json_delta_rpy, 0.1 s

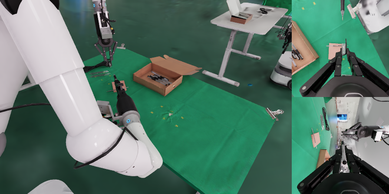R 300 -56 170, 49 87 -1, 1 1 100, 8. L 384 99 177, -18 -29 -94, -87 49 1, 14. Camera -136 -627 663, 58 52 -63, 67 -74 0

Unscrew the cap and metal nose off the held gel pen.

{"right": {"position": {"x": -0.5, "y": 0.1, "z": -0.2}, "grip": 0.00}, "left": {"position": {"x": 0.3, "y": -0.3, "z": 0.2}, "grip": 0.00}}
